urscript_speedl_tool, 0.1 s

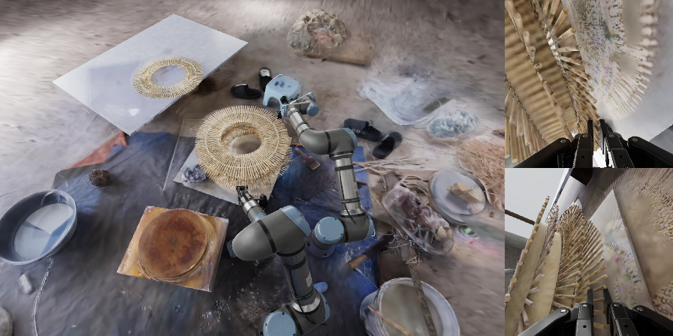R 91 1175 1155, -88 38 -27, 21 83 51, 16. L -92 1169 640, -41 41 81, -17 84 -51, 11. Camera 1284, -1 83 55, 100 1 0

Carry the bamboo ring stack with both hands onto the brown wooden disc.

speedl(in_tool([0.017, -0.057, -0.005, 0.00, -0.07, -0.04]), a=5) # right
rq_move(255) # right
speedl(in_tool([-0.021, -0.035, -0.045, 0.00, 0.00, 0.00]), a=5) # left
rq_move(255) # left
